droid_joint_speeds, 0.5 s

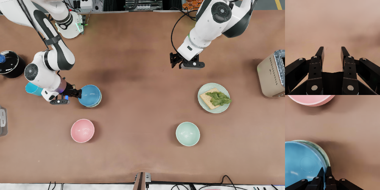R joints 1 18 11 -127 14 146 -1, 539 -372 80, 0 20 -98, 3 -98 -20, 6. L joints -18 -4 -17 -124 -15 127 -28, 445 187 289, 0 -23 -97, 2 -97 23, 36. Camera 854 31 1052, -32 -2 -95, -1 100 -2

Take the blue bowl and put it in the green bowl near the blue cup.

[0.00, 0.00, 0.00, 0.00, 0.00, -0.01, 0.01, 0.61, 0.00, 0.00, 0.00, 0.00, 0.00, 0.00, 0.00, 0.60]
